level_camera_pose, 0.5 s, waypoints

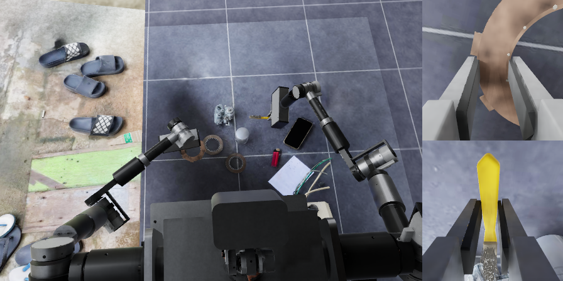R 244 1416 628, -20 97 9, -7 8 -99, 10. L -132 1382 459, 1 100 0, 98 -1 20, 17. Camera 1491, -1 94 34, 100 1 0
R561854407480597509493508401010 L467846365501600500598499520017

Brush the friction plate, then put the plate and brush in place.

R562867408480598508493507400000 L467846364501600500598499520000
